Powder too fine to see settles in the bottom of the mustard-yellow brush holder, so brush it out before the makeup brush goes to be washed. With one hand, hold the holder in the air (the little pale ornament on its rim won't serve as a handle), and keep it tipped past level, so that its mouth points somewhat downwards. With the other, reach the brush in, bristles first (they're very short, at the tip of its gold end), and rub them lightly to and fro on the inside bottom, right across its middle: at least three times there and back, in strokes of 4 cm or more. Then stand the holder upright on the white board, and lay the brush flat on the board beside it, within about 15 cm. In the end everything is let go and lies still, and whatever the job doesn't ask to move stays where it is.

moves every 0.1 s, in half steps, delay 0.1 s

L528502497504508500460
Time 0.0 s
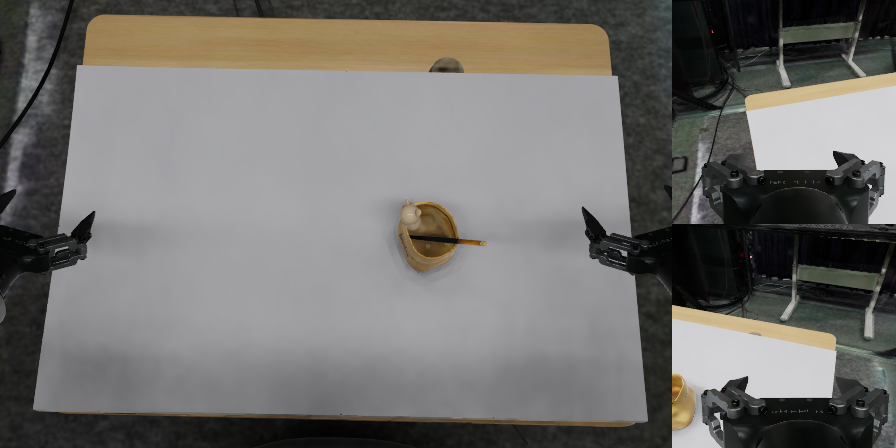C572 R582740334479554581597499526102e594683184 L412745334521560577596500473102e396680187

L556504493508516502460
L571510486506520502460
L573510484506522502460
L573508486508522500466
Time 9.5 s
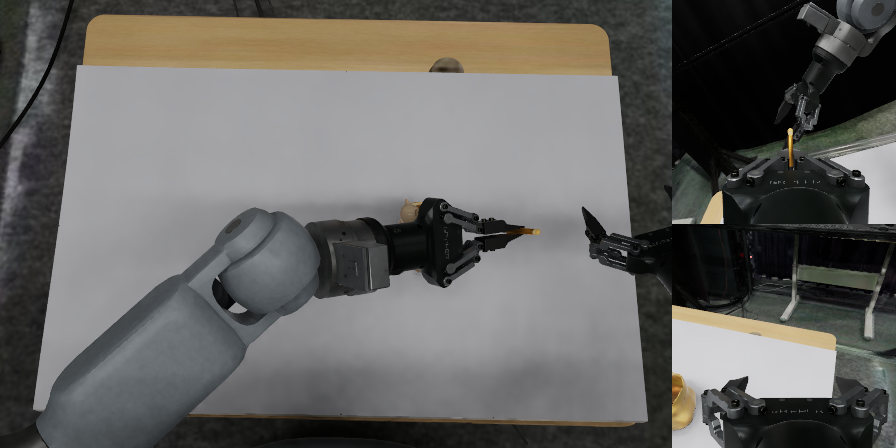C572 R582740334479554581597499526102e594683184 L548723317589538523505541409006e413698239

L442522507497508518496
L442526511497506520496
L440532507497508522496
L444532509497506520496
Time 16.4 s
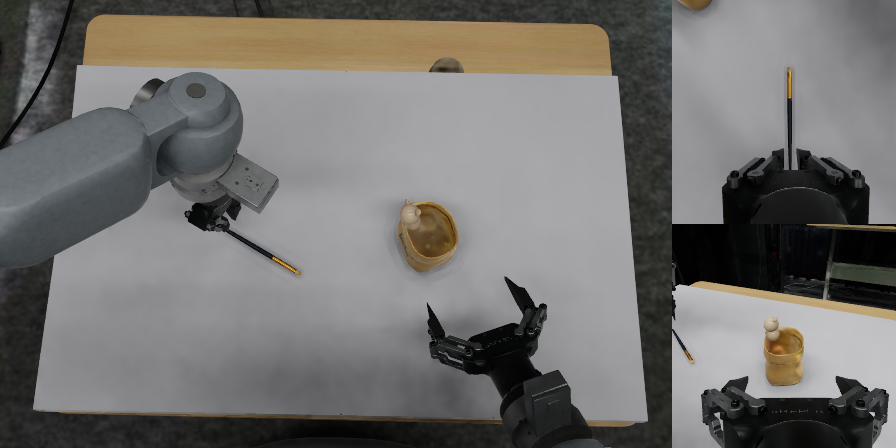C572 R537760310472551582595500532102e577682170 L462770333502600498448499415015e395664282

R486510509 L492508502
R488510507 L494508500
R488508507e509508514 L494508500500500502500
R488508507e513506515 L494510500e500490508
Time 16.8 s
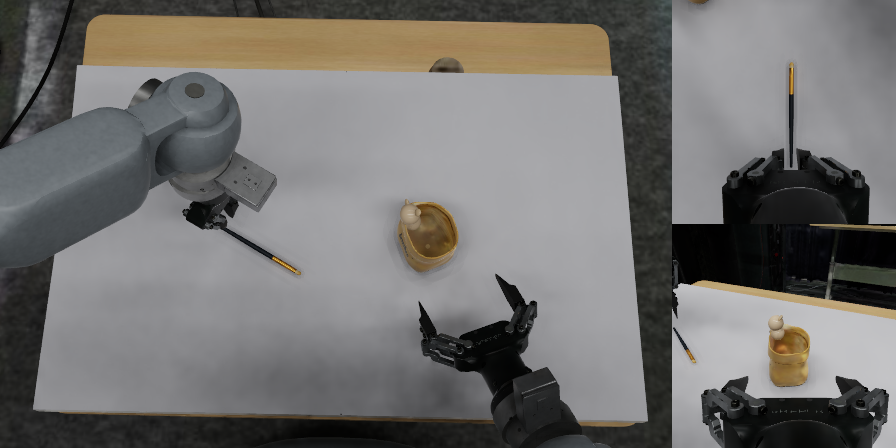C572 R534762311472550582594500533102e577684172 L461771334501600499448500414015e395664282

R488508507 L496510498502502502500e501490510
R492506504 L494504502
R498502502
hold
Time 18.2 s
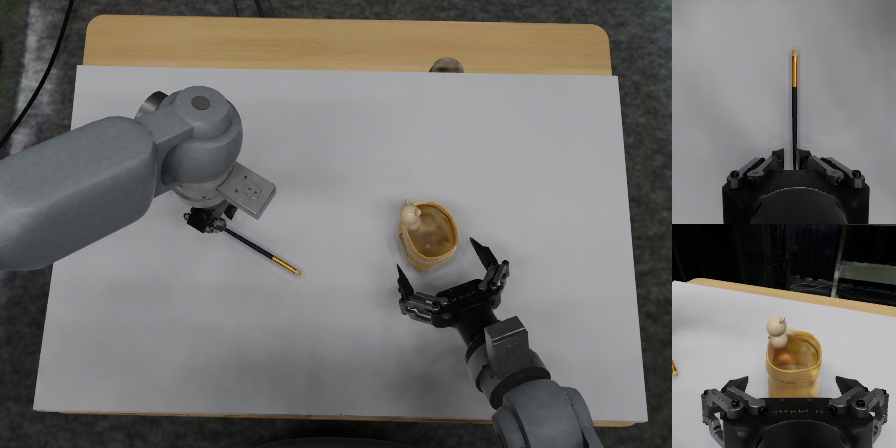C572 R528772327470550581594500535102e576694188 L459779336500600501448501415015e397665283

R489518529 L499516490
R493512512500500500484 L499514490496500500493
R496504508500498500484 L501516490498500500493
R498502502500498500460e514500509 L501512490498500500488
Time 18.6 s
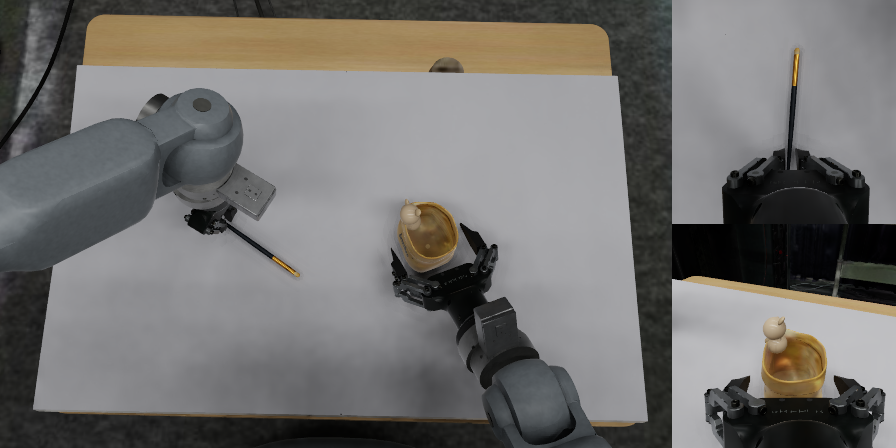C572 R526775332469550581594500535094e575697194 L459781336500600501448501415011e398666283

R500500502500500500460e514498507 L499510488498500500492
R500502500500500500460 L499508490
R498502500500500500460 L499508490
R500502498500500500460 L501506490
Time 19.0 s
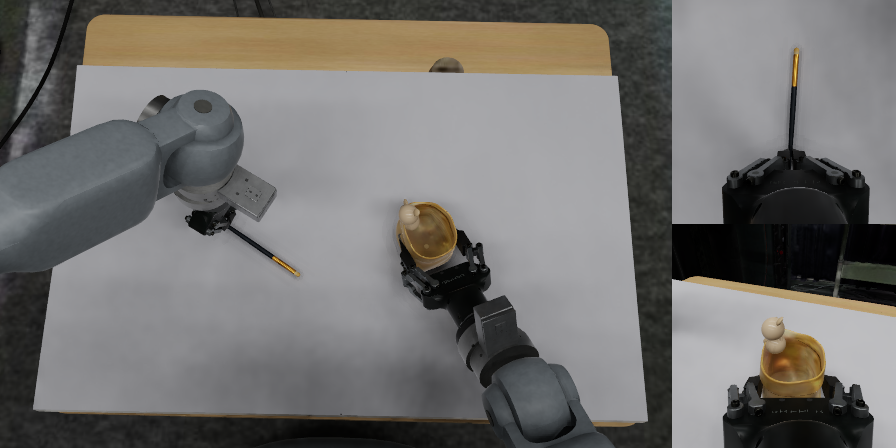C572 R526775332469550581594500535066e577697195 L459782336500600501448501415004e398666283

R500502498500500500460 L499506490
R500488498 L499492490
R500474498 L501478490
R500450500 L502456494
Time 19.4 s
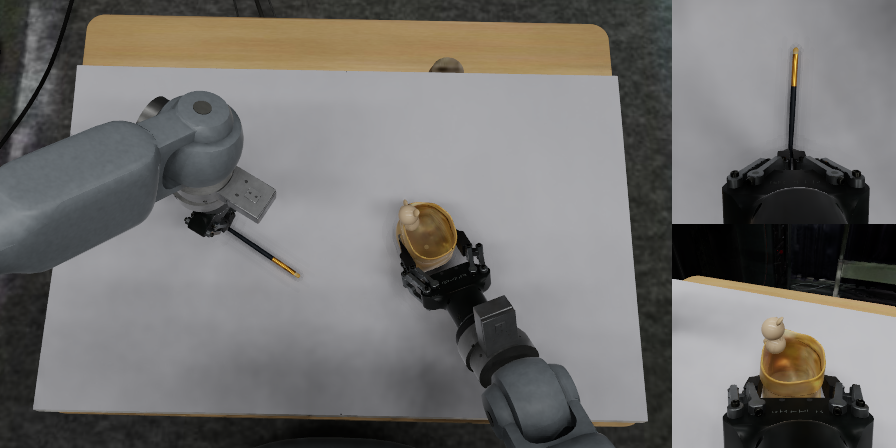C572 R526774332469550581593500535066e577696195 L459781334500600500448500415004e397665283

R502436502 L504438504
R502454504 L506456508
R502480504e514496501 L506484504
R504498500e512498503
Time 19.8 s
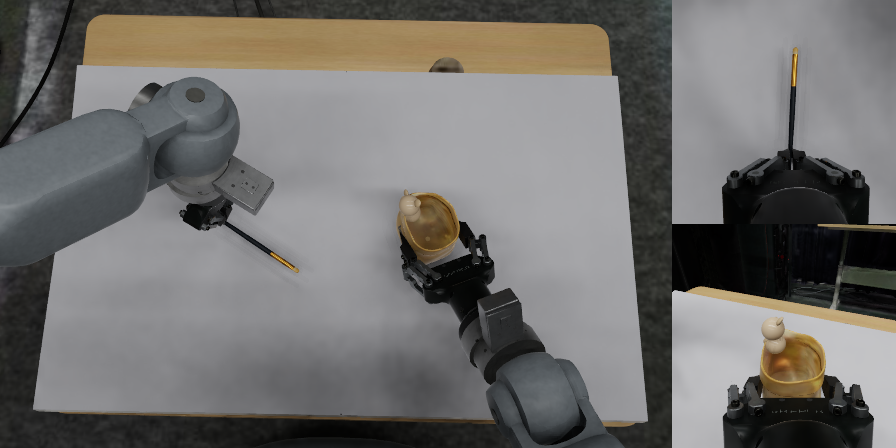C572 R526765332469550581594500535066e579695192 L459773334500600500448500415004e394662283

hold
R498496504
R498496504
hold
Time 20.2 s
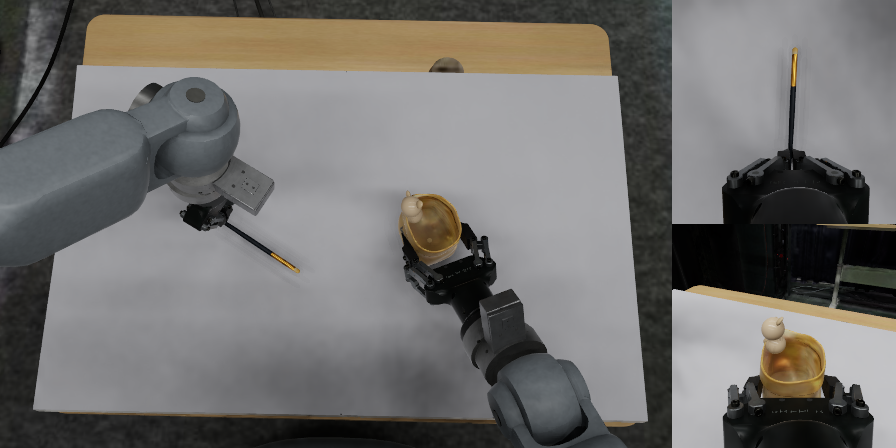C572 R526765332469550581594500535066e580694193 L459773334500600500448500415004e394662283

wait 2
R500492502506498494490 L506494498500500492497
R500488504511496485490 L510490494501500482497
R498484504515496477490 L511488489503498472497
R496480502519494473490 L517490475500498466497
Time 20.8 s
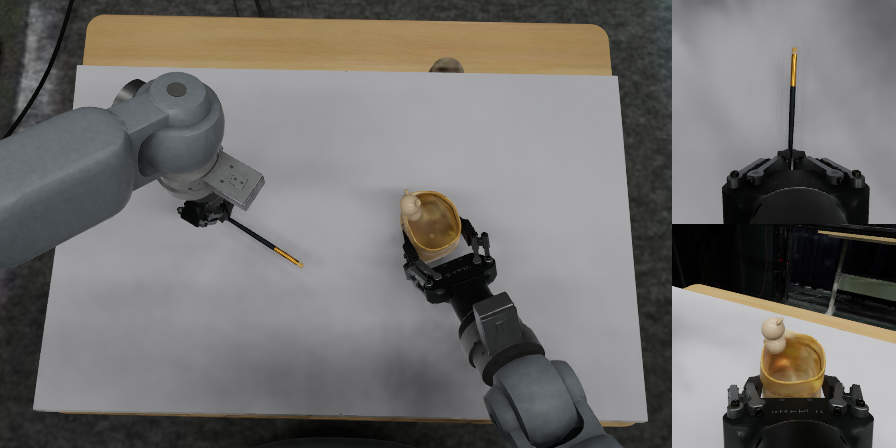C572 R527764333472548583593491536066e581694193 L461770335509600501448506415004e390661280

R494478502521494473490 L519488475500496464497
R496482502519494471490 L519490477500494464497
R494484502519494471490 L519492475498490466497
R496482504519494471490 L519492473498488466497
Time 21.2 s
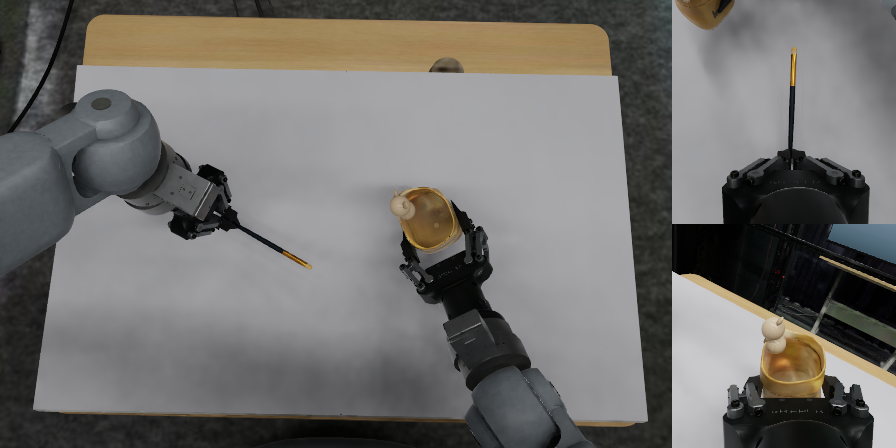C572 R526759334478540589586466537066e582694193 L465767331535594503455519413004e381660270

R498482506519494473490 L519494473498486466497
R498482506521494473490 L517496471494484468497
R498484506521494471490 L519496471494482470497
R496486506519494471490 L517496475495480472497
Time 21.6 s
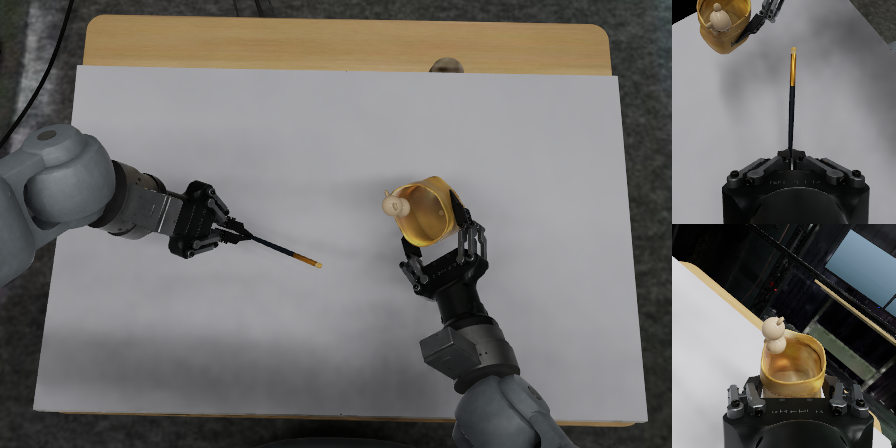C572 R526754336482530594575443533066e583694195 L470764327557582506471527408004e375660261

R498486508519494471490 L516498469493478474497
R498484508519494471490 L519498471491476474497
R498486508519496471490 L520498467489474479497
R499484510521496471490 L518500469489472481497e492512454
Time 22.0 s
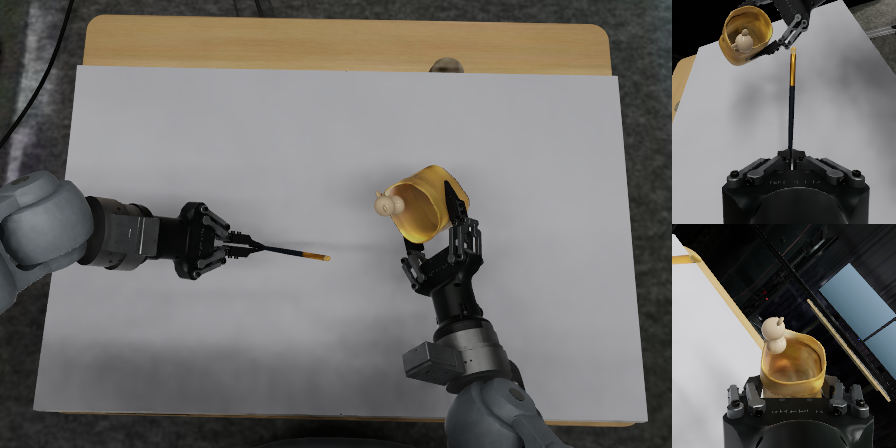C572 R525750337483520597559424526066e584695198 L475762322570570513492526404004e372661253

R499486510521494471490 L522498469489470485497e492512454
R499486510519494471490 L522498469487468487497
R501486510518496469490 L526494469487468489497
R499484510520496469490 L522498469486468493497
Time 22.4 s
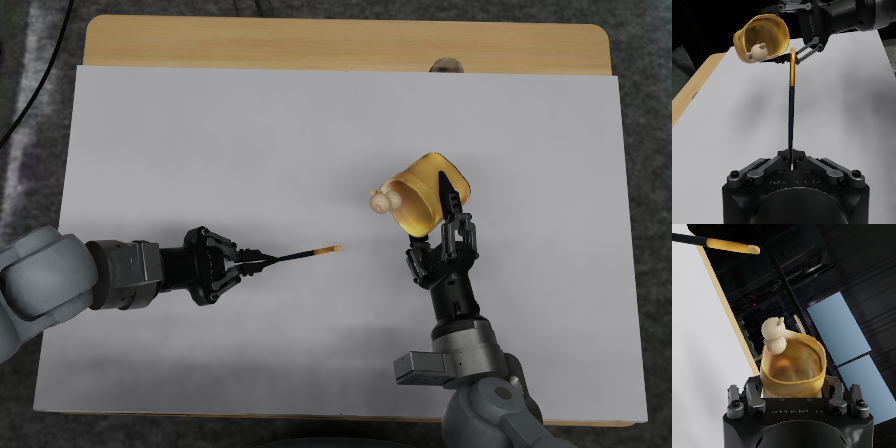C572 R525746340483509598540410515066e585696202 L479761318573563525518518403004e370663245

R499486510521494471490 L524496469484468497497
R501488512519494471490 L526496469484468499497
R501486512518496469490 L530494468486470503497
R499484512521496471490 L531494470484470505497
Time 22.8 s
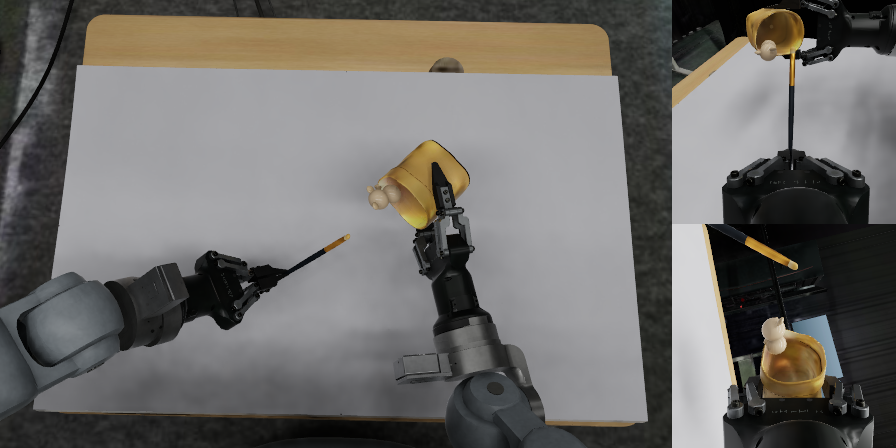C572 R524742342479498598519402502066e586696206 L483761313566566536542508409004e370664240

R499484512521494471490 L533490474484470507497
R501486512518494469490 L531492474485472511497
R501484512520496469490 L535490476485474513497
R499482510521496471490 L533488480485474515497
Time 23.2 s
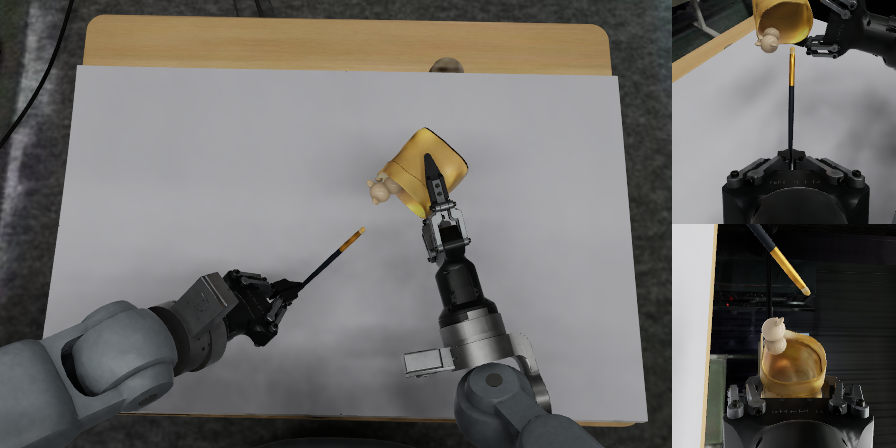C572 R523739344475490596500401490066e588696211 L487760310554574541559502419004e374670237

R499484510521494471490 L533488488487474517497
R501484510521494471490 L532488492485476519497
R505488510517496475490e498502506 L526484507487482525497e546486660
R502488508513498479490e492504498 L521484517489482529497
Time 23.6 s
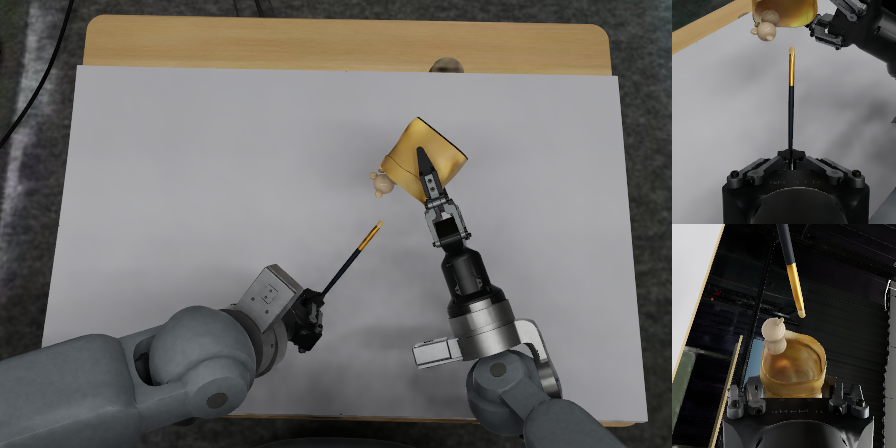C572 R522735346466480592478406472066e590696216 L493759307532586539575502434004e384677249

R506496506505502490490 L536478530497492516497
R506502500 L544474546502502504497e544482582
R504502500 L528480541e527474567
Re485506487 L526480539502502502497
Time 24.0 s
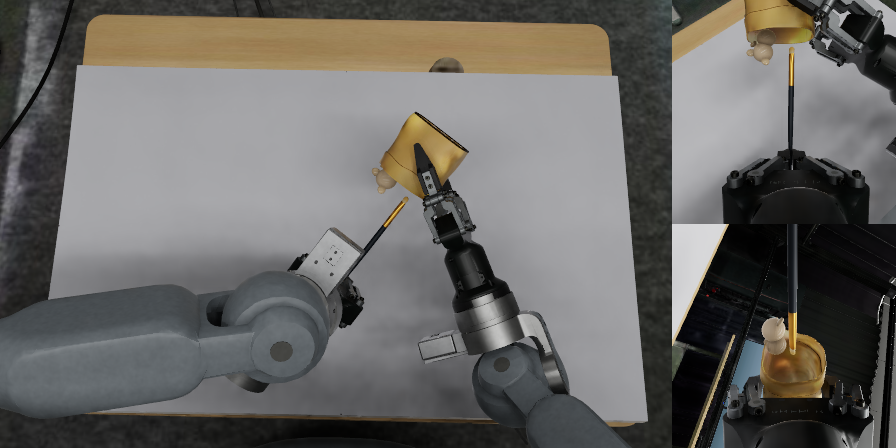C572 R522733347464479591472409468066e589697215 L501754313522590538578507438004e395676271

Re481506483 L528484531
R506504500 L528482533502502502497e531478549
R504502498 L519486529e523468553
R502502498 L509494520
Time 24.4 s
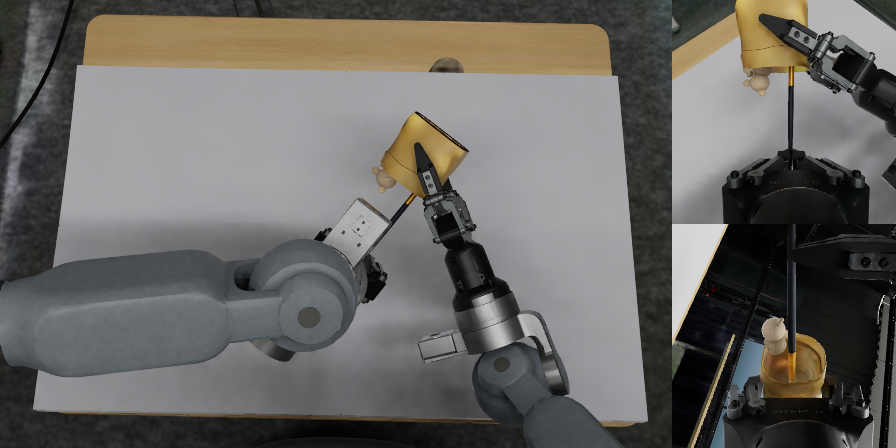C572 R522733347464479591472409468066e587697214 L507750318522590537577507436004e401672280

L507496514
L509496512e514470535
Re483506487 L511492515e514460545
Re481506485 L507494516
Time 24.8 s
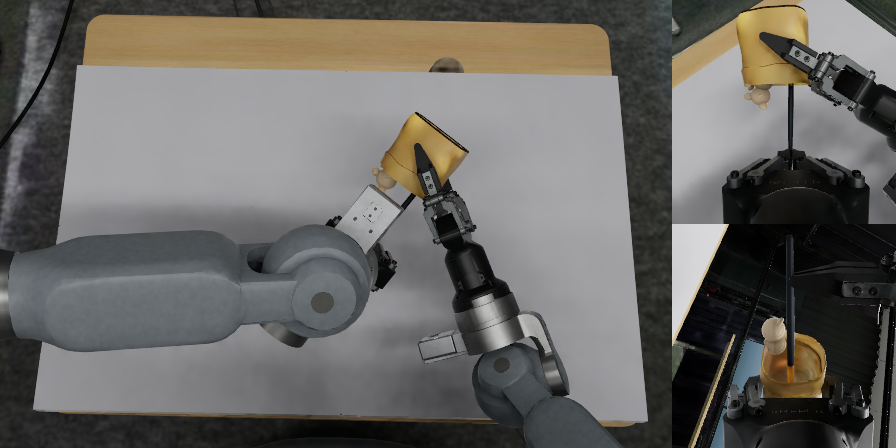C572 R522733347464479591472409468066e586697213 L509749321522590538577508436004e403667286

R506502500 L508496510
R504502500 L508496510e516468531
L509494512500502502497e516458539
L503496512
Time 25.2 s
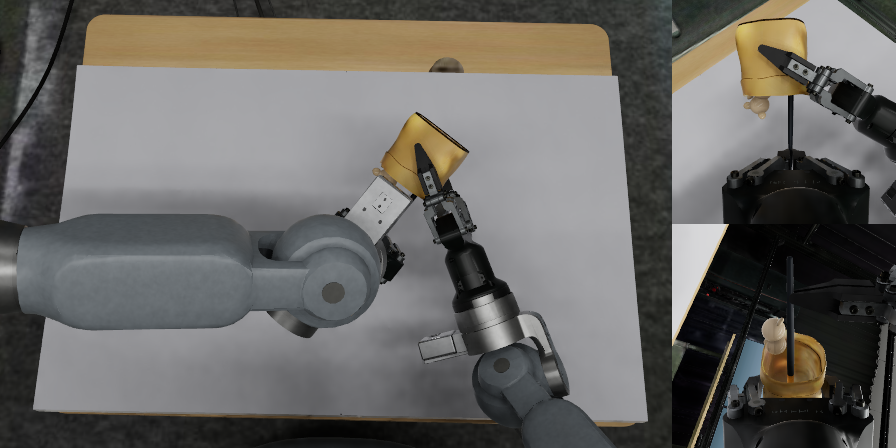C572 R522733347465479591472409468066e584698212 L511747323522590537577508436004e405662291

L500502504
Le502488508
Le502488508
hold
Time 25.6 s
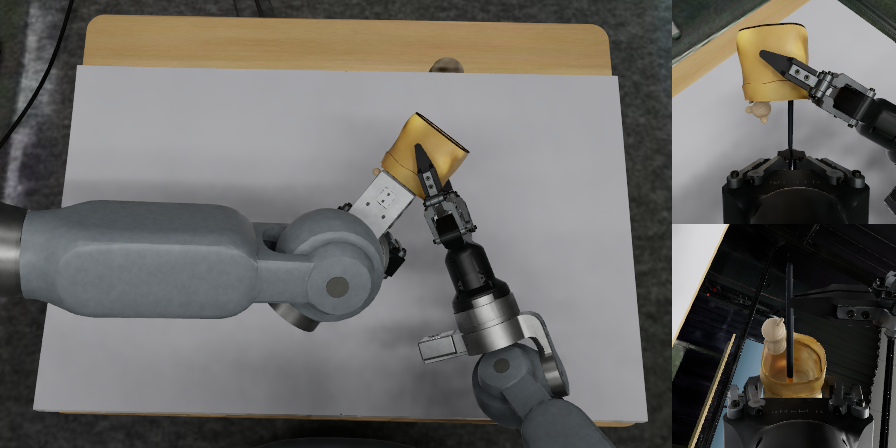C572 R522734347465479591472409468066e584698212 L511747323522590537576508436004e407659294

hold
hold
L510498505502504502497
L520496509506510504498
L516494509504508504497e524464531
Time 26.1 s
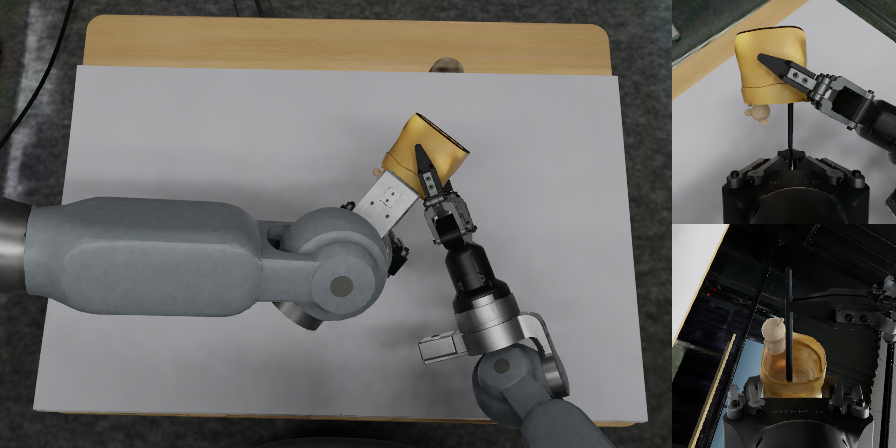C572 R522734347465479591472409469066e584698212 L512747324521590538575509435004e408658295

L504498506e518454533
L491494516502496498497
L483498519500490496497
L471496527498484494497e478474501
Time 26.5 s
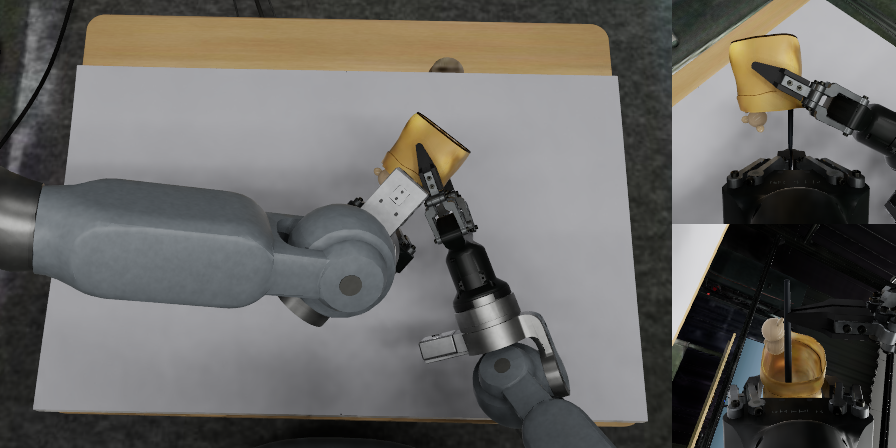C572 R523734347465479591472409468066e584698212 L513747325522590538574510434004e410652299

L465494530495478490497e472470499
L466492534498482494497
L477494523498488496497
L500496504500498498497
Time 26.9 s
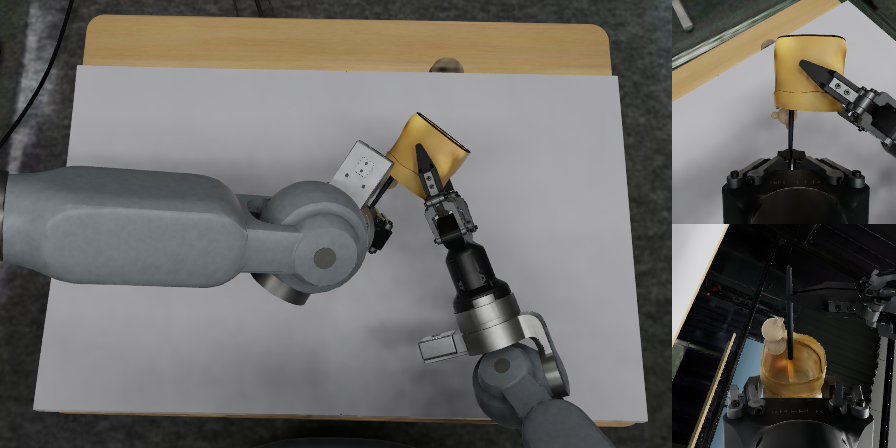C572 R523734347465479591472409468066e584698212 L507746330521590538582505443004e406648299

L512500495504506502497
L531502480506518506497e533488522
L541500470506524510497e548482530
L535498476504520508497
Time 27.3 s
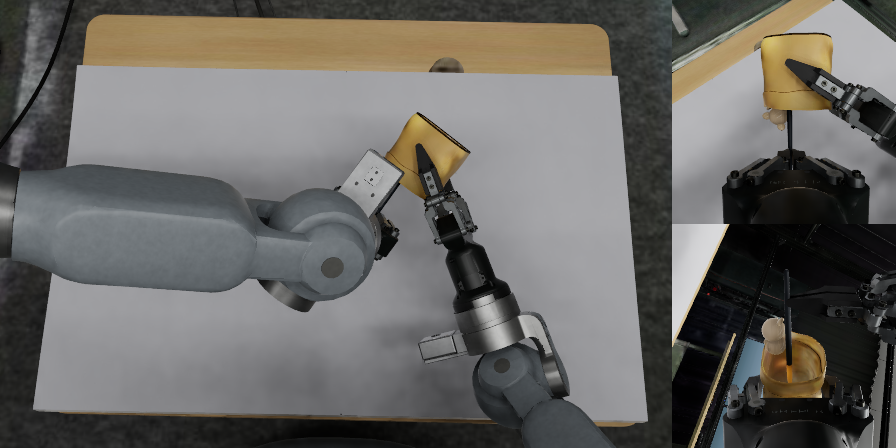C572 R523734347465479591472409469066e584698212 L510747328521590538578508438004e408647301

L527498483504514506497
L504498502502502500497
L489496515500492496497e492480504
L469494530498482492497e474478497
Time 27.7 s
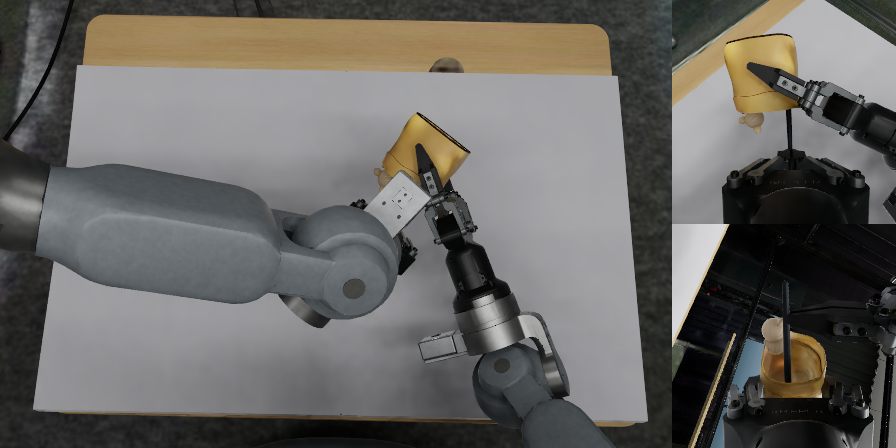C572 R523734347465479591472409469066e584698212 L514747325522590538574510433004e412646303

L462492534495478490497
L464492534498480492497
L479492525498486494497
L500496506500498500497
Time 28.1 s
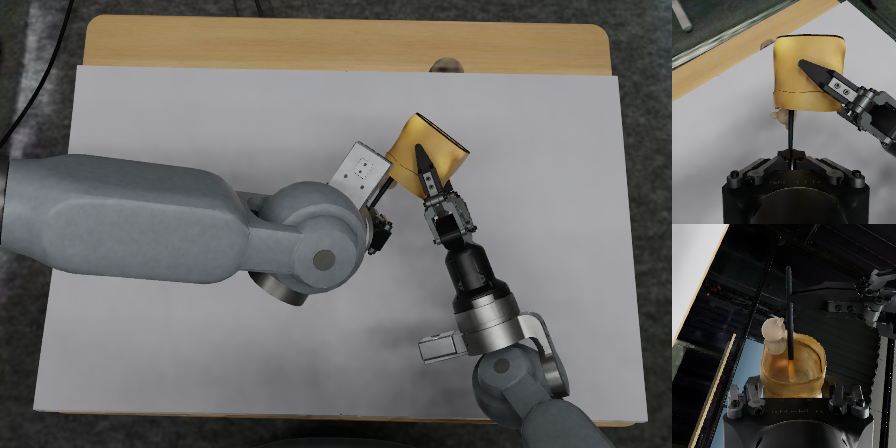C572 R522734347465479591472409468066e584698212 L507746330522590538582505442004e407643302

L514498495504506504497
L531500480506516506497
L541500472506524508497
L537500474504520508497
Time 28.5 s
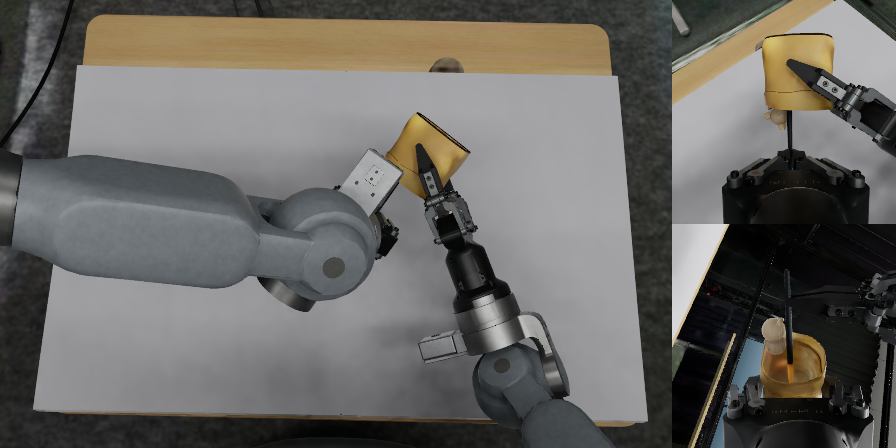C572 R523734347465479591472409469066e584698212 L510747328521590538578508438004e410644303

L527498485504514506497
L504498502502502500497
L487496515500492496497e490482503
L469494530498482492497e472482495
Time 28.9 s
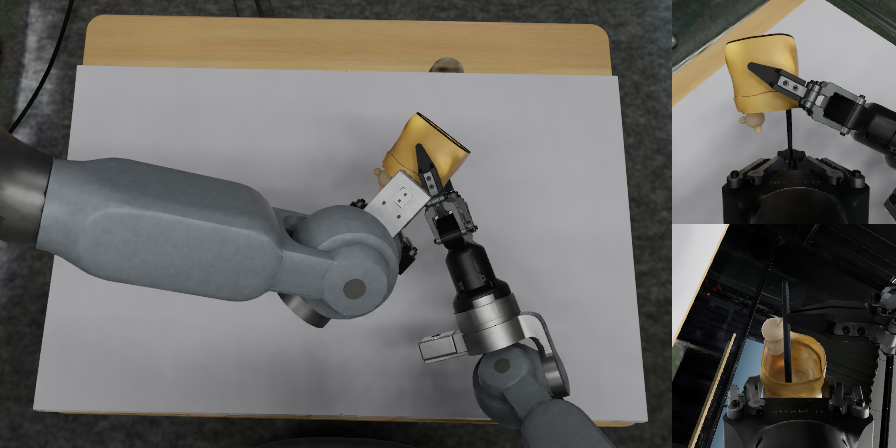C572 R523734347465479591472409469066e584698212 L514747325522590538574510433004e414643304

L462492534495478490497
L466492534498480492497
L479494523498486494497
L500496506500498498497
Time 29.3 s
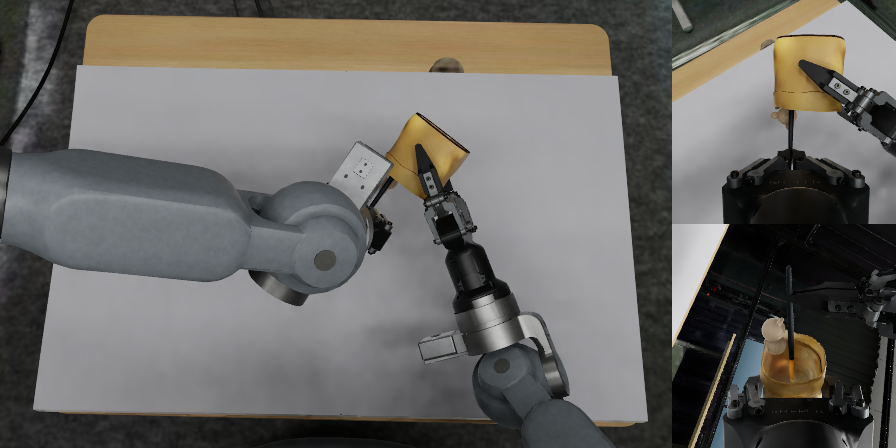C572 R522734347465479591472409468066e584698212 L507746330522590538582504443004e408641303

L514500495504506504497
L533502478504516508497
L543502470504524508497
L533500478506520508497
